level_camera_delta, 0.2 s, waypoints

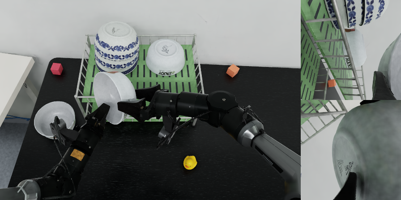R -42 534 324, -93 26 27, -38 -53 -76, 77. L -122 604 332, 36 6 93, 22 -98 -2, 32. Camera 859, 1 85 52, 100 -1 0

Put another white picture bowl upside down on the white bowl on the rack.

R502495500503499499474 L480500482495498497508
